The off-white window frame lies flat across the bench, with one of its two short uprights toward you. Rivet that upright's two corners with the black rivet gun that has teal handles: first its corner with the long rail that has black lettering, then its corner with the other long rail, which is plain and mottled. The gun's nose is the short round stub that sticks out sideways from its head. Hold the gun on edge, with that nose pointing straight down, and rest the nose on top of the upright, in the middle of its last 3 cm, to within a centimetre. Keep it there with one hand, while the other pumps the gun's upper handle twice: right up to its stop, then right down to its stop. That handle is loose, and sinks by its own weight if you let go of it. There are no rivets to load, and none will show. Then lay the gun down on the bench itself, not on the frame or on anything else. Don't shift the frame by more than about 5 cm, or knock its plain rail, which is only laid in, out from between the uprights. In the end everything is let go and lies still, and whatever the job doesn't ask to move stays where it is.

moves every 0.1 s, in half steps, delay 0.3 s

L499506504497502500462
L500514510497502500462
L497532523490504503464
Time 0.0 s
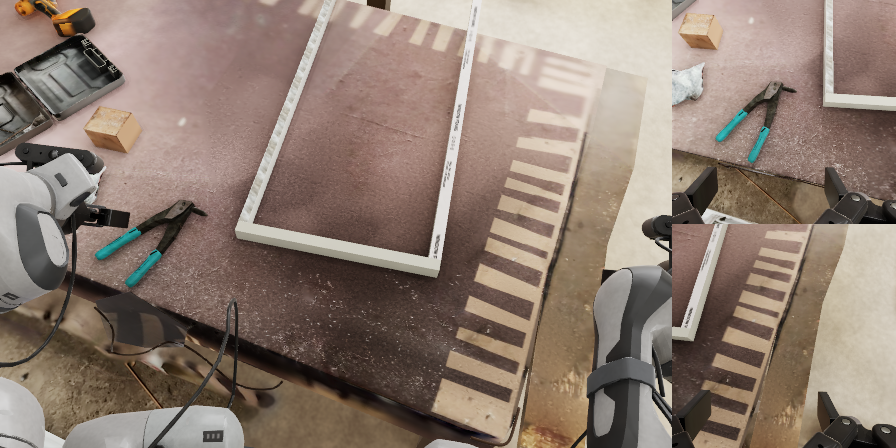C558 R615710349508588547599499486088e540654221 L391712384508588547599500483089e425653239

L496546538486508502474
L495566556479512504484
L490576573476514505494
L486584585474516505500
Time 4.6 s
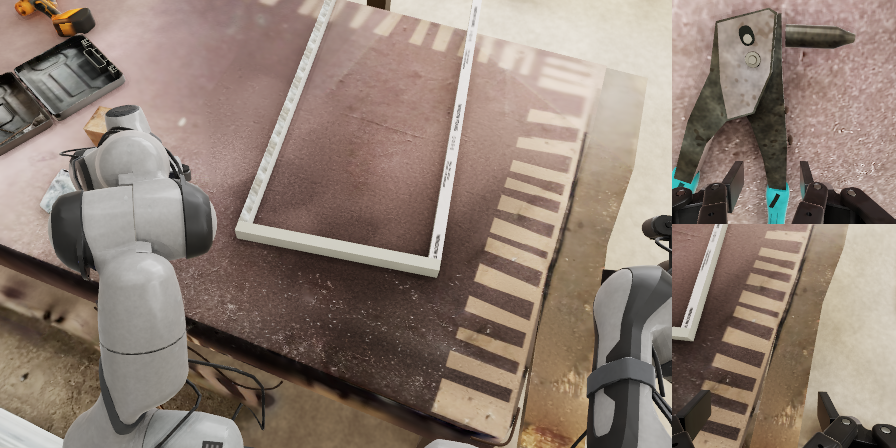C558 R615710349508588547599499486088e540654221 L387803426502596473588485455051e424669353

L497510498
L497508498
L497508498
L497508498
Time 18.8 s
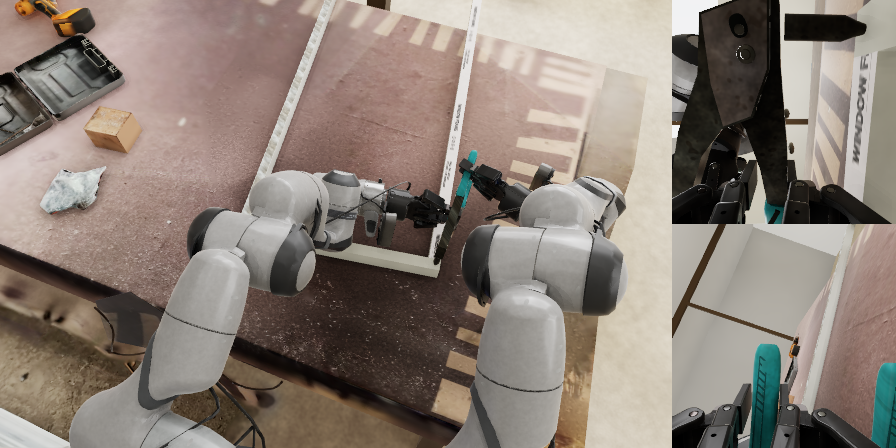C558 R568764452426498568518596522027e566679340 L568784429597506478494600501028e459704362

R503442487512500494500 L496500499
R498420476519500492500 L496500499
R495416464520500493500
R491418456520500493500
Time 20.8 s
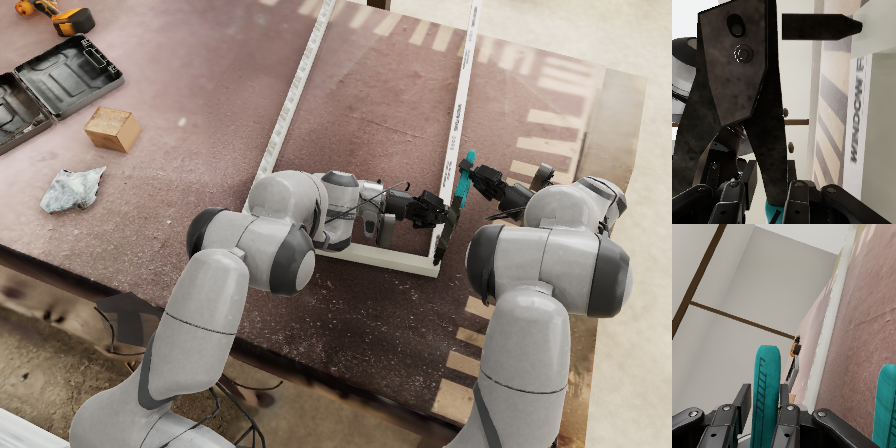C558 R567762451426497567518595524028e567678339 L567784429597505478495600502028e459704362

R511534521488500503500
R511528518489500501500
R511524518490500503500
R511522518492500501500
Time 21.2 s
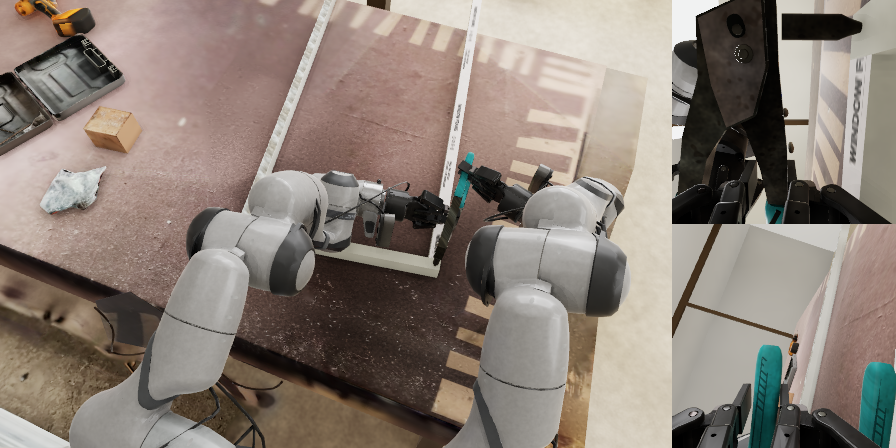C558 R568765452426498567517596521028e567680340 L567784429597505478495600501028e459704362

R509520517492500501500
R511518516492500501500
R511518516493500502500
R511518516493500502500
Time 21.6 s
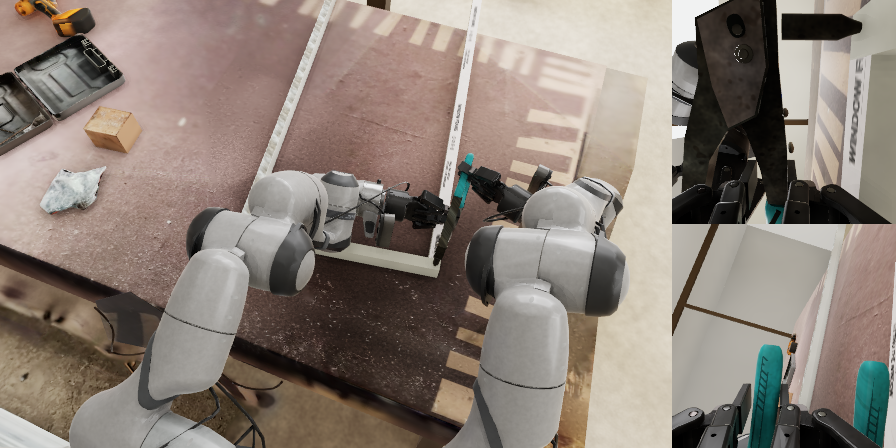C558 R568766452426499567517596520028e568681340 L567784429597505478495600501028e459704362

R509516514494498501500
R507512510
R504506505
hold
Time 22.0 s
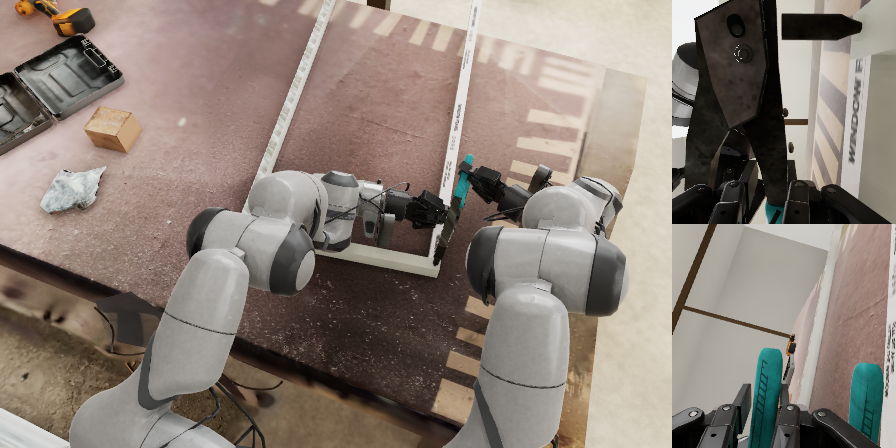C558 R569767453426500567516597518028e568682341 L567784429597506478495600501028e459704362

hold
hold
hold
hold
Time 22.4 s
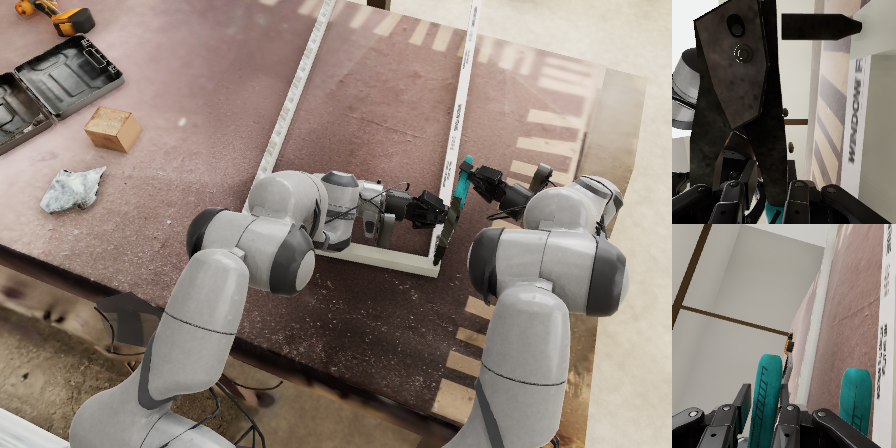C558 R569768454425500567516597517028e569684341 L567784429597506478494600501028e459704362

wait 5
R497498498500500500522
R497498498500500500522
R497498498500500500519
R500498497500502500509
hold
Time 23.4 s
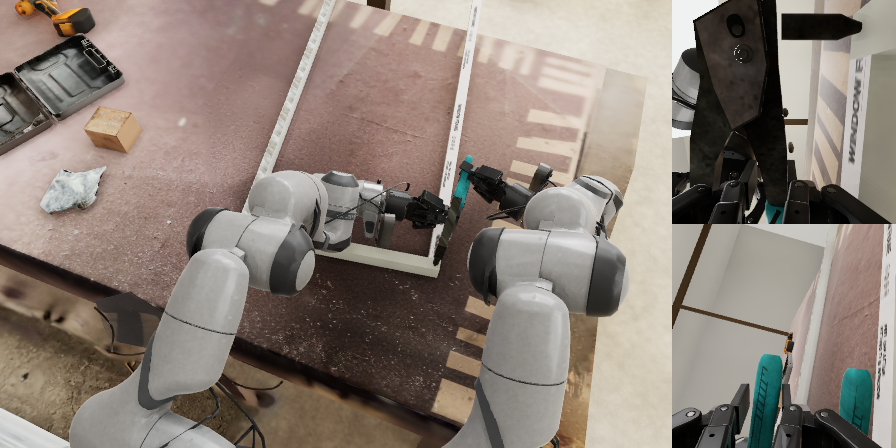C558 R569768454425500567516597517041e569684341 L568784429597506478494600501028e459704362

hold
hold
hold
hold
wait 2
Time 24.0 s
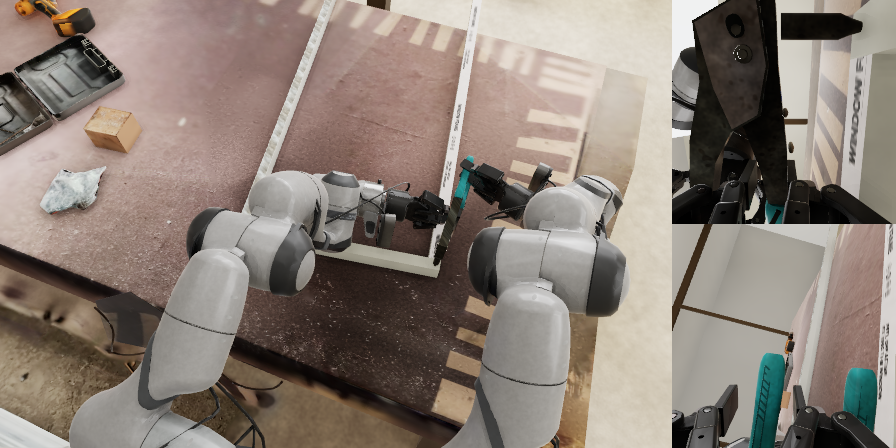C558 R569768454425500567516597517050e569683341 L568785429597506478494600501028e459704362

R503492500 L499486502
R507482498 L499478502
R512454491500498500500 L496448502
R517428485 L492418504
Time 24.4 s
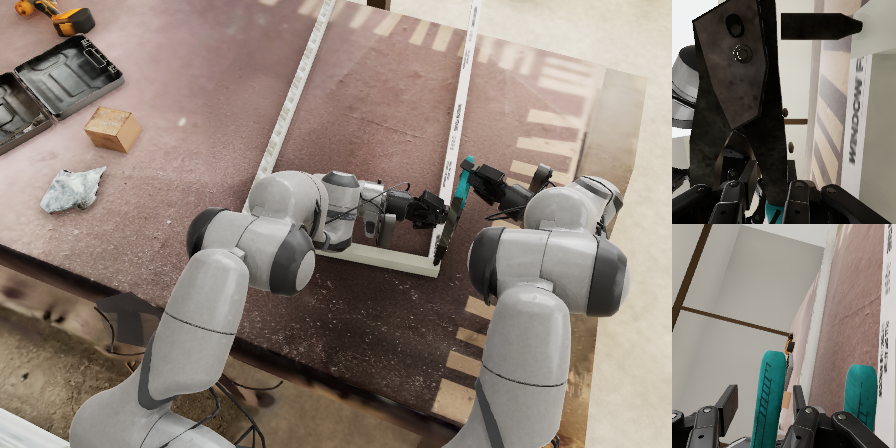C558 R569768454426500567516597517050e569682341 L568785429597506478494600501028e459704362

R482422497499490502500 L451404525500492500490
R446422512498482503500 L409394544498486499490
R400440532496474505500 L362404558494480498490
R366460551496470505500 L332418565494476498490
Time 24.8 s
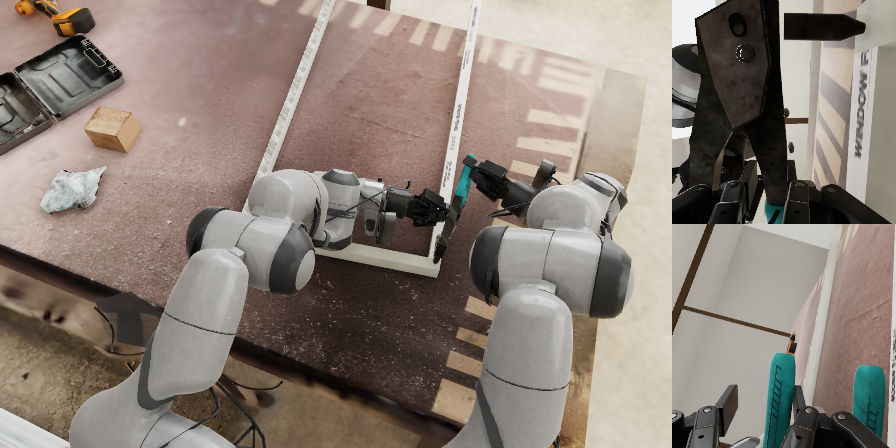C558 R570761453425500566516597518050e568679339 L568781430598507479494600504028e457701362

R339478569496466505500 L317434562492476497490
R330492581496466502500 L318438550492480497490
R330504584498466503500 L328440537492484494490
R334514585498466503500 L337438529493488492490
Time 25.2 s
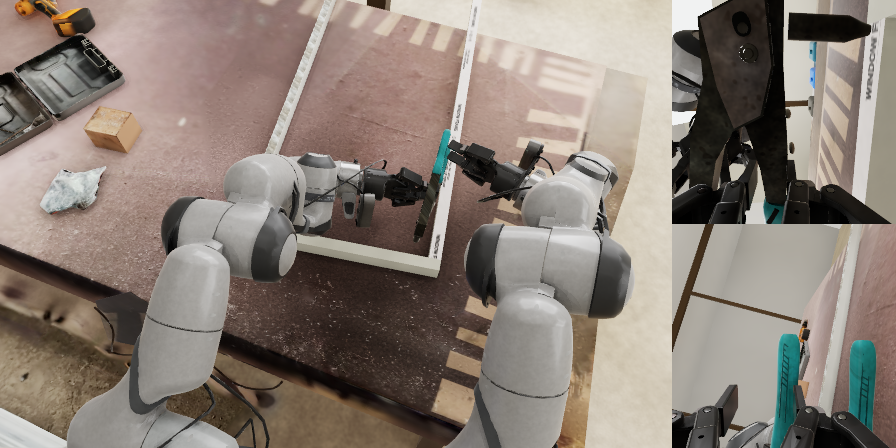C558 R552751458418498557511597520050e564677338 L547774443599509491492600505028e449693362

R341522580499468504500 L345440522493492492490
R346526576499470504500 L344440519493494492490
R344526569499474504500 L338442517493496492490
R337524565500478503500 L334444517493498492490
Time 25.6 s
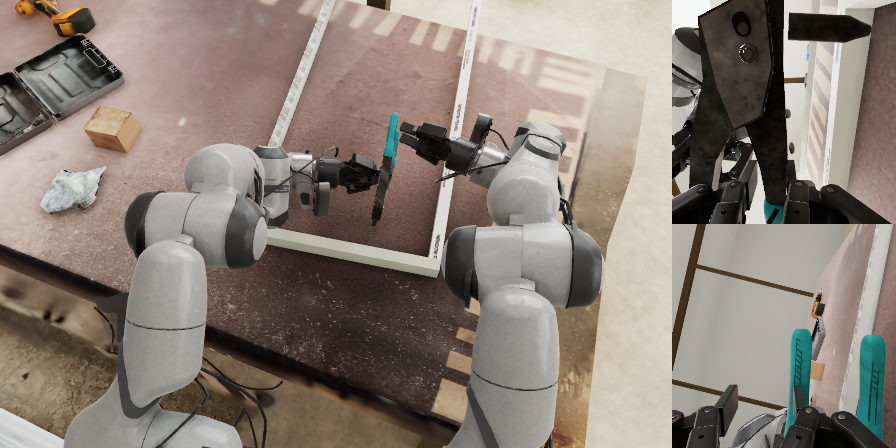C558 R525748467411496544506597521050e558683343 L521772453600509500491600504028e438688363

R332520555499486502500 L326446513493502492490
R330516548500494500500 L322448512493506492490
R332512535498508499500 L322450510493510492490
R337506526498520499500 L323456511492514491490
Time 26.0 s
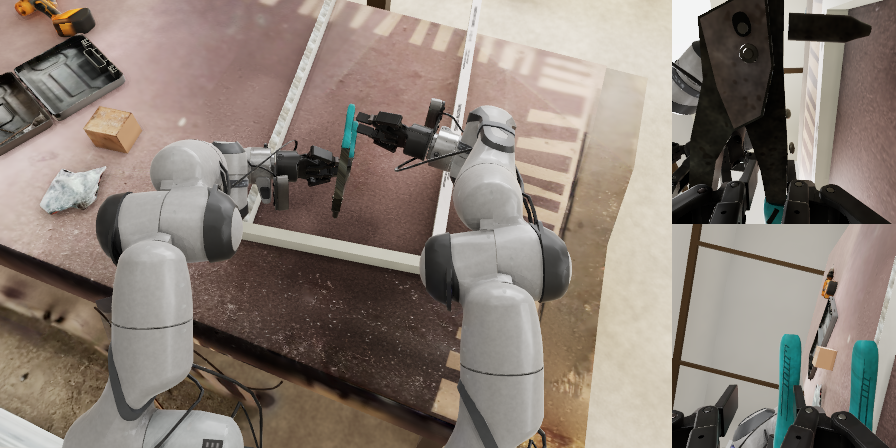C558 R500749475407495536503597522050e551692347 L496771457600509504491599505028e427688363

R355504515500530500500 L337468506489518492490
R370502502501536498500 L350478501489520492490
R399508491501534498500 L377490497489520492490
R424512485500530497500 L399496494489522492490
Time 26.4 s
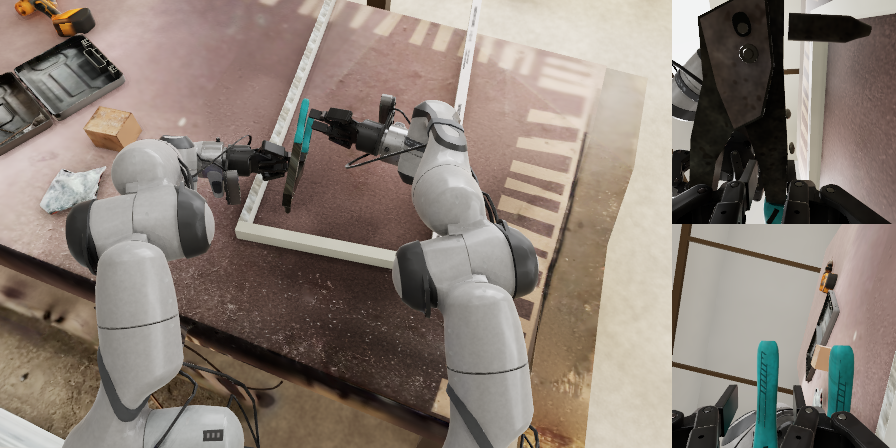C558 R473751479409497541506598521050e540694347 L468768459600510501490599506028e416691364

R457524487501522498500 L432504493490520493490
R480536493500518500500 L456512494489516494490
R502542501502512501500 L479514494489514494490
R514544505503510502500 L495512494489512494490
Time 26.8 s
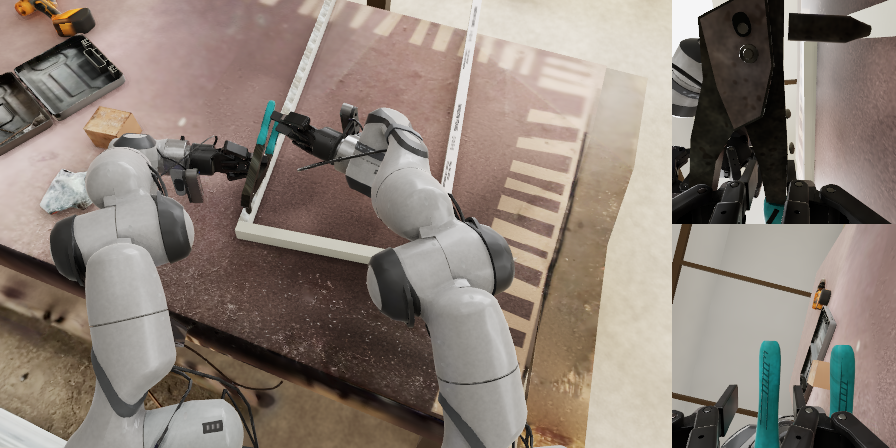C558 R455752476415500553512598519050e532690344 L450771459599509495492599507028e407702365

R514536511503506502500 L500500493489510494490
R515530514504506505500 L500490493489508494490
R512520517504504505500 L499478492488508493490
R512512517504504505500 L499468492488508493490
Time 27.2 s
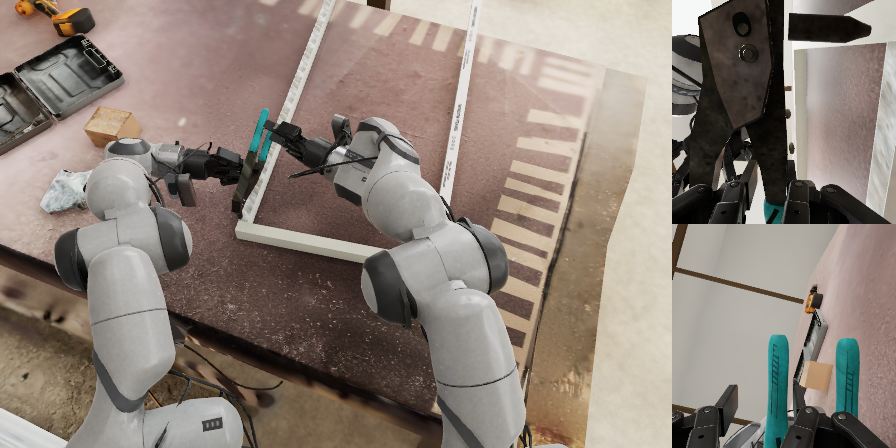C558 R454758474417501556514597518050e530689343 L448778459599509493491599507028e405711366

R509506517505504506500 L499464489488508493490
R509504517505504506500 L499462489488506493490
R509504517505504506500 L499462489488506493490
R509504517505504506500 L499464489488506493490
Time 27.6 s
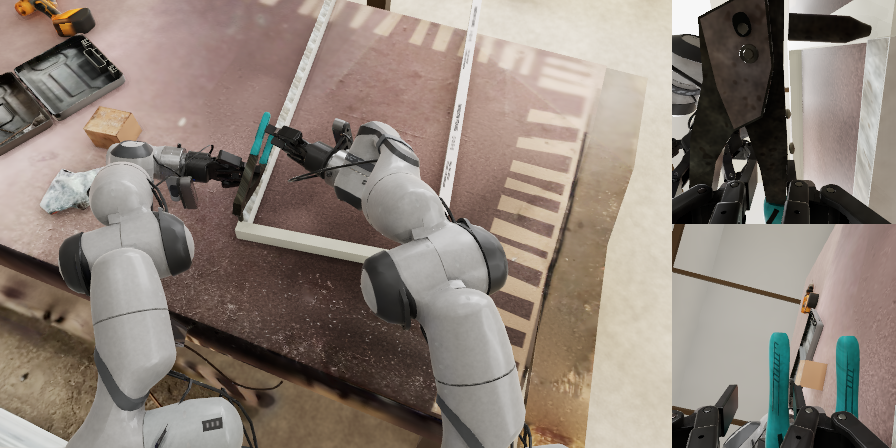C558 R454760474417502556514597517050e530690343 L448780460599509492491599507028e405714366

R508504516505504506500 L497468490489506494490
R503500512504502505500 L496476495492502497490
R500498510 L498488499
R498496506
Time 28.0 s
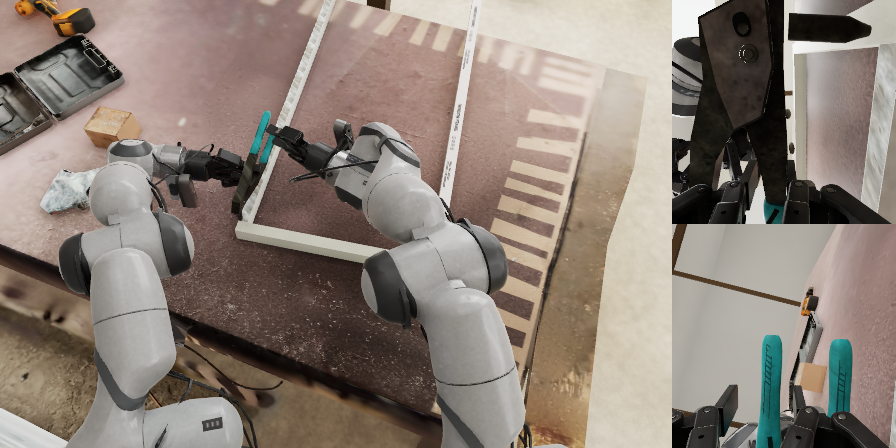C558 R455760475418501557513597518050e530691344 L448777459599507490493600505028e404714366

R498496503
R497496500
hold
hold
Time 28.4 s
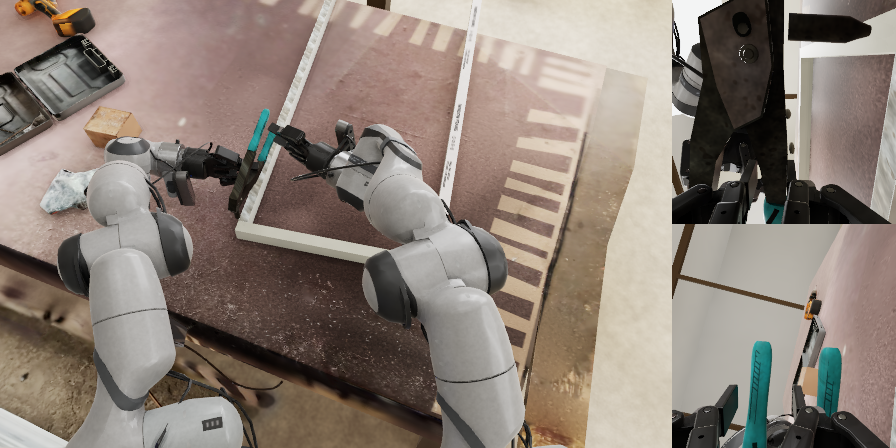C558 R456760477418498558512597519050e531692344 L447775458599506489494600502028e404714366

hold
hold
hold
hold
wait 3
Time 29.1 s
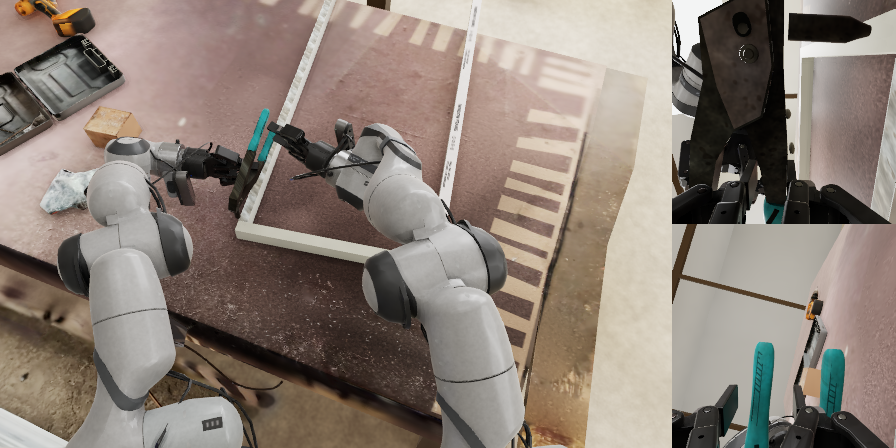C558 R455760477418498558512597519050e531693344 L447775458599506489494600502028e404714366

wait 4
R484510508 L497512500499498502490
R471516515501500498500 L497522500499496502490
R463520522 L496528502498494503490
R469518524 L498524503499494502490
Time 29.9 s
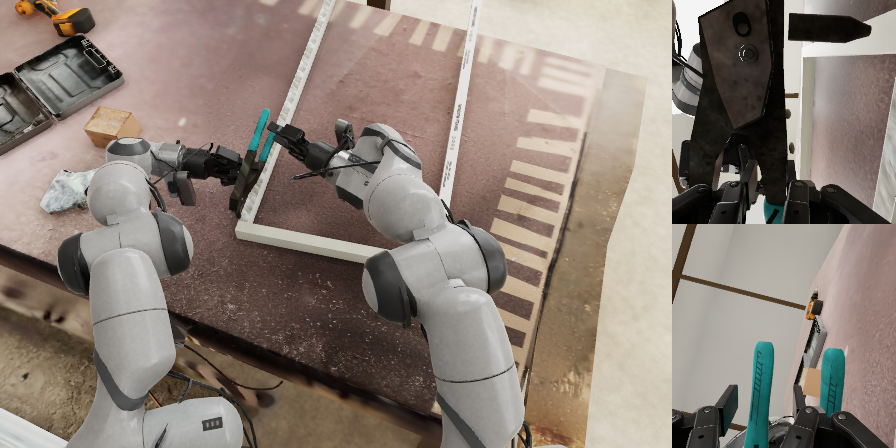C558 R455760477418498558512597519050e530693344 L448775458599506489495600502028e404714366

R473518529503502500500 L498522503
R479516531 L500518503
R480514533 L500516503
R480514533 L500516503
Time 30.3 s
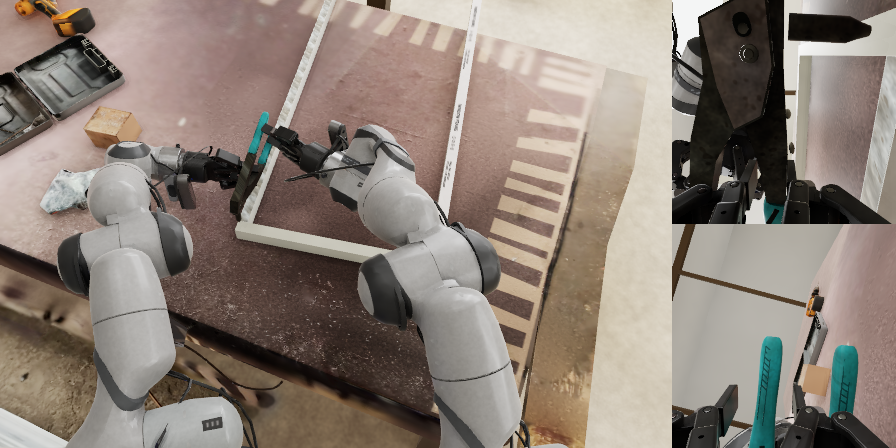C558 R450762477417498556512597520050e529696345 L447778458599506491494600500028e404714366

R484510528 L500516503
R487510527501502498500 L499518504
R488508526 L499522504
R492506524498502499478 L499526504
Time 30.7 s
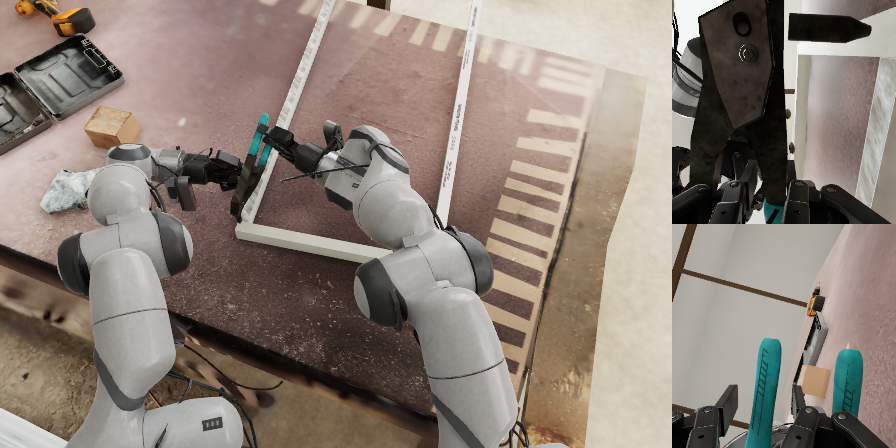C558 R448763479417497556512597522050e527700346 L447779458599506492494600500028e404714366

R494506521498502499478 L500530503
R497506518498502499481 L500528503
R498506516498502499492 L501524506
R497504513 L501520506
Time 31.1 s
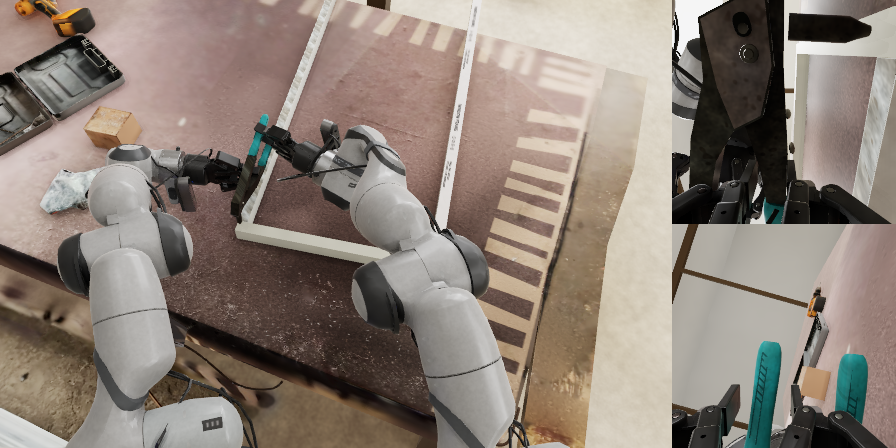C558 R447764480418497556511597522036e527703346 L447780458599506492494600500028e404714366

R497502513 L501518506
R499500512 L501518506
R498502509 L501518506
R499500504 L499516504
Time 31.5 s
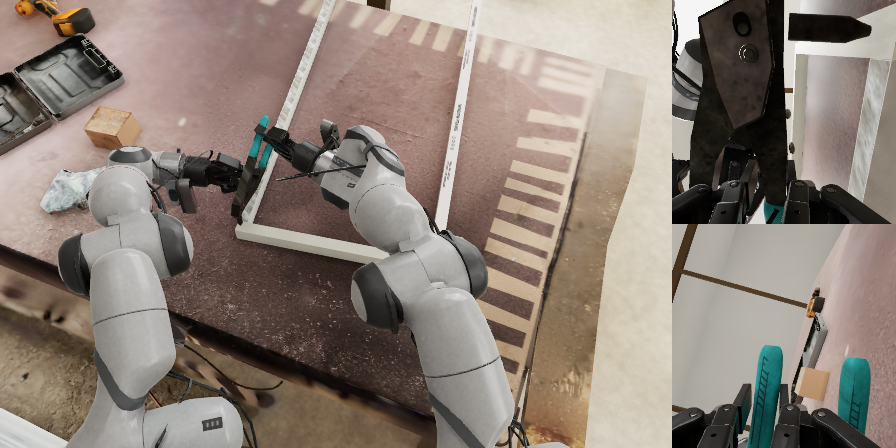C558 R447764481418497557512597522027e527704346 L447781458600506492494600500028e404715366

L499514504
L499508504
L500504503
hold
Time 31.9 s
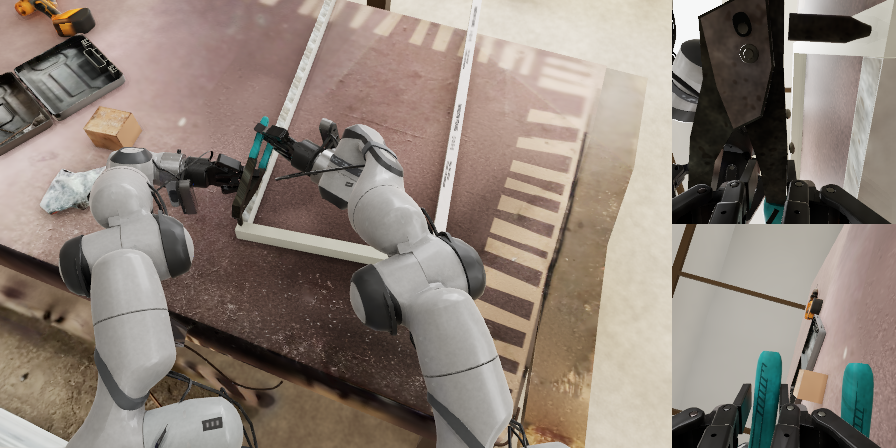C558 R446765482418498558512597521027e526706346 L447783458600506493494600500028e404716366

hold
hold
R498502496
R498502496
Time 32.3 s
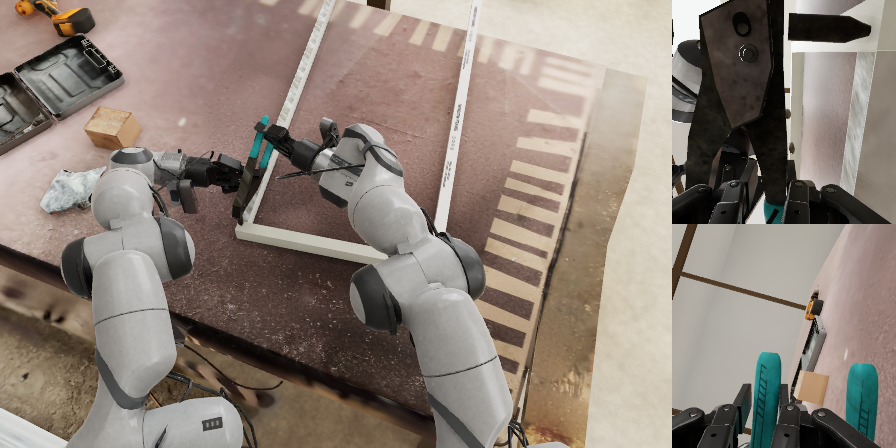C558 R446764482418497558512597522027e526706346 L447783459599507492494600501028e404718366

R498502496
R498502496
R500500497
R500502497
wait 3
R497482490507500498500 L498504499
R494464485514500495500 L498506499
R491444476520500493500 L498506499
R491430466523500493500 L500506497
R493426460525502494500 L500506497
R496430456522502497500 L500506497
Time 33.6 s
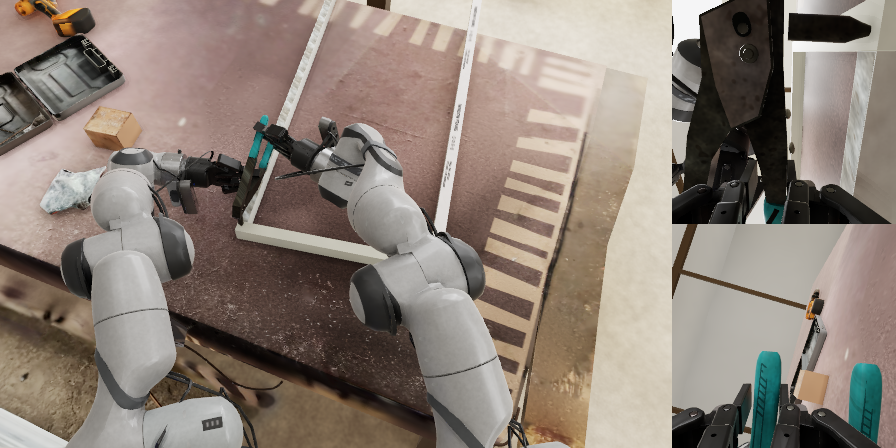C558 R446763482418497557514596524027e526704346 L447783459600506493494600501028e404718366

R501448463517504498500 L500506497
R503464472512504501500 L500506497
R506478479508504503500 L500506497
R505484484508504503500 L500504497
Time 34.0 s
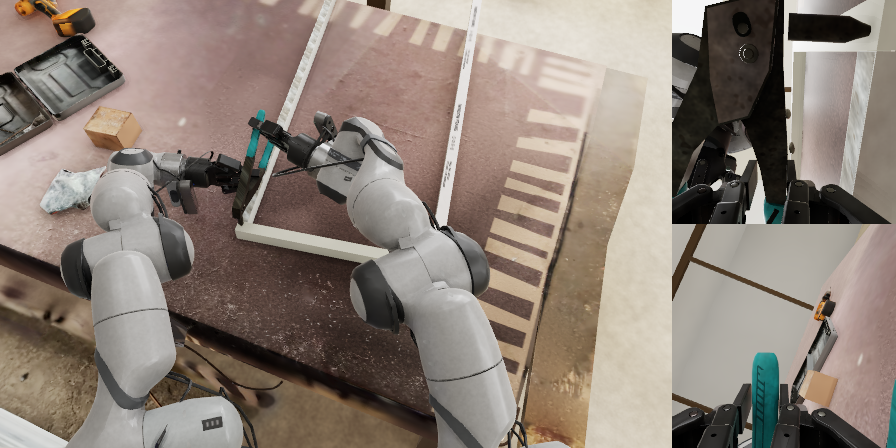C558 R444755478417496555517593533027e526698345 L447783459600506493494600501028e404718366

R508508499501504506500 L498504499
R510528513494504508500 L498504499
R511552526487504507500 L498504499
R512570537480504510500 L498504499
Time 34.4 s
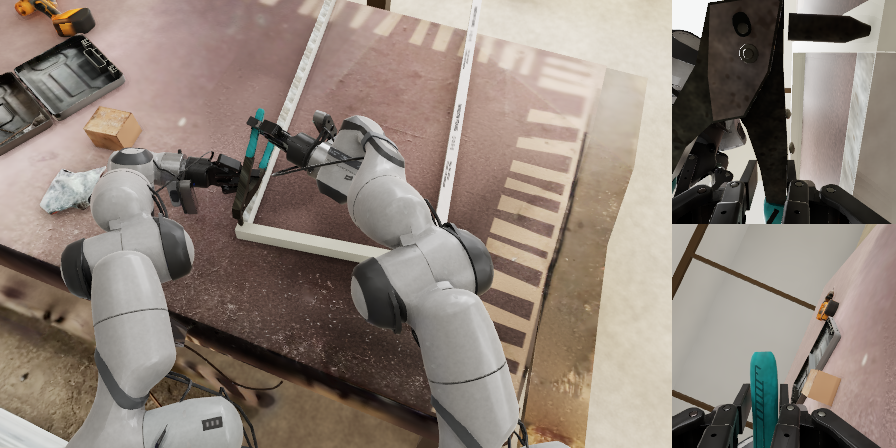C558 R444753477417496555517593533027e526695344 L447783459600506492494600500028e404718366

R512578544478504509500 L498504499
R509582544480502507500 L498504499
R505562539486502505500 L498504499
R504540531492502504500 L498504499
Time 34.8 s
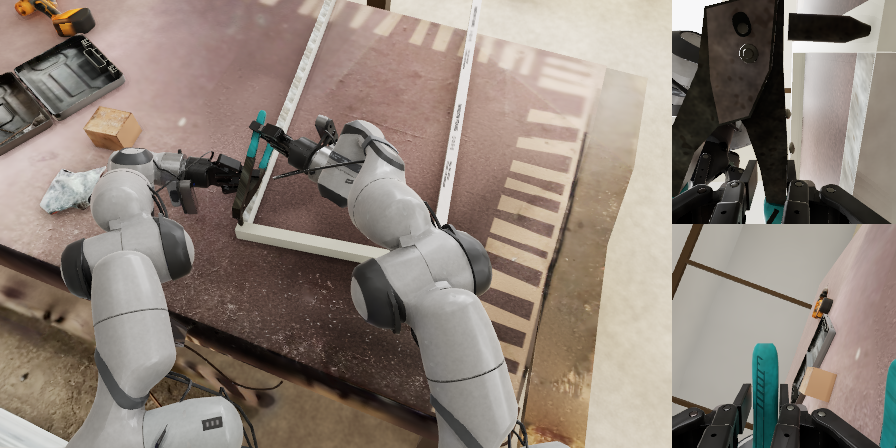C558 R445760478418497556514596526027e526699345 L447783459600506492494600500028e404718366

R501498518503502500500 L498504499
R501462506512502497500 L498504499
R500438493519502495500
R499422479524502491500
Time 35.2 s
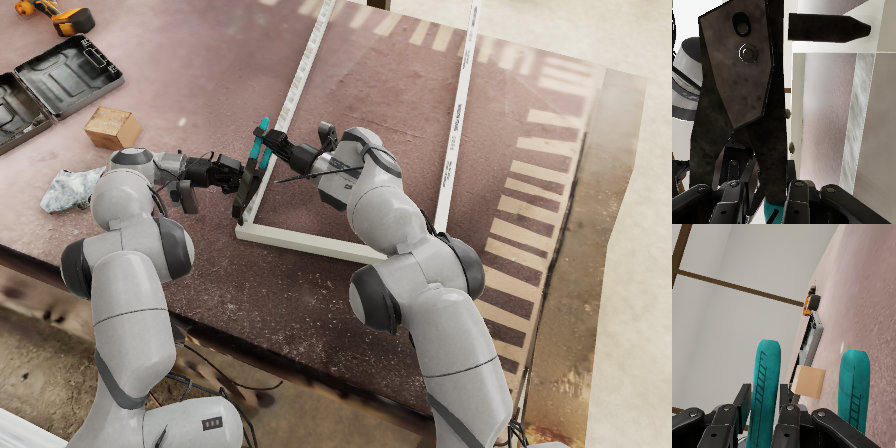C558 R445767481418498557512597520027e526705346 L447783459600506492494600500028e404719366

R499420469526502492500
R500422460525502494500
R504444468517504498500
R508464476513504500500
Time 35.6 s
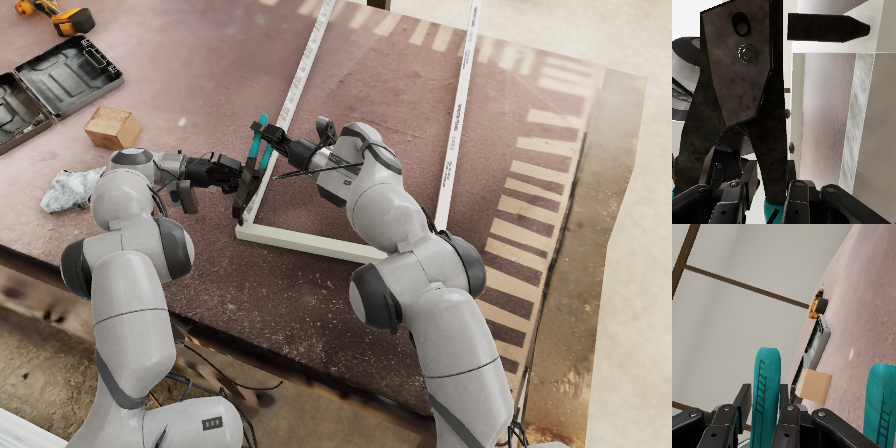C558 R444759480417496556515595529027e526702345 L447783459600506492494600500028e404719366

R509480484507504500500
R511490489506504502500
R512510504499504504500
R514530518492504507500 L500504500
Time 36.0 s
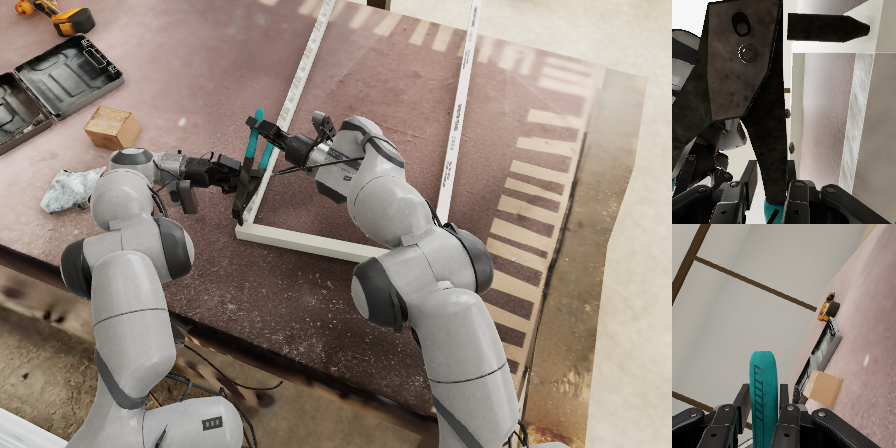C558 R443753477417495556517593534027e527695344 L447783459599506492494600501028e404719366

R515546527487502507500
R513556533484502508500
R509558537485502506500
R503548535489500504500
